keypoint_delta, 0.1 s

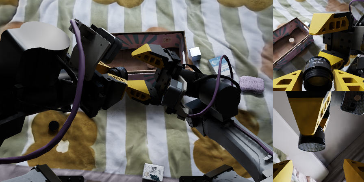R -2 440 223, -93 -38 3, 33 -75 57, 59. L -36 419 199, 65 61 45, 69 -21 -69, 34. Camera 865, 1 93 38, 100 -1 0

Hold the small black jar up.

R500500500499503497501496502 L510500510500491510510487502
